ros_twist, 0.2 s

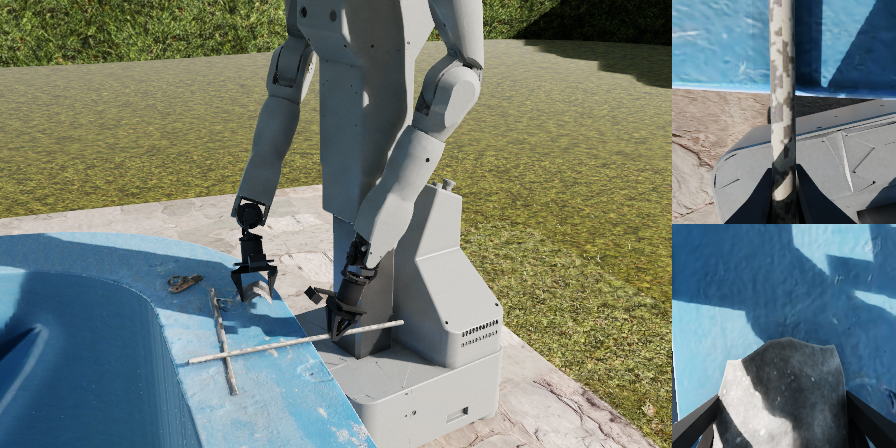R 260 -113 34, 15 42 -90, 94 -35 0, 71. L 189 138 11, 36 -8 -93, -21 -98 0, 13. Base. Camera 1107 1472 884, -53 -77 -34, -82 57 0

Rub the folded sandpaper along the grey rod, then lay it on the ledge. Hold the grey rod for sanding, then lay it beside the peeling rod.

right_twist: {linear: {x: -0.007, y: -0.016, z: 0.136}, angular: {x: 0.01, y: -0.03, z: 0.01}}
right_gripper: {position: 0.064}
left_twist: {linear: {x: -0.014, y: 0.000, z: 0.055}, angular: {x: 0.00, y: 0.00, z: 0.00}}
left_gripper: {position: 0.000}
cmd_vel: {linear: {x: 0.000, y: 0.000}, angular: {z: 0.00}}
